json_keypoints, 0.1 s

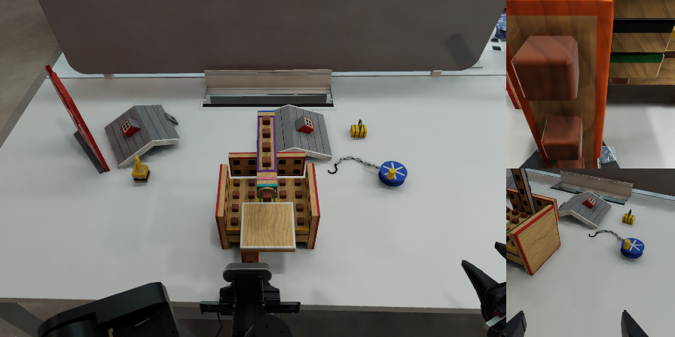R 240 -302 215, 84 44 -31, 46 -89 -1, 60. L 303 32 26, 97 0 -26, 0 -100 0, 31. Camera -1 -1 701, 64 4 -77, 2 -100 -3
{"right": {"points": [138.4, -354.1, 252.4, 221.3, -266.2, 215.4, 257.7, -337.1, 214.3]}, "left": {"points": [187.1, 32.5, 57.2, 302.9, 6.6, 26.0, 303.0, 57.9, 25.9]}}

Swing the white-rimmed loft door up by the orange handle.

{"right": {"points": [138.4, -354.0, 252.5, 221.4, -266.3, 215.3, 257.7, -337.1, 214.3]}, "left": {"points": [183.6, 32.2, 65.5, 298.7, 8.0, 31.6, 298.7, 55.9, 31.4]}}
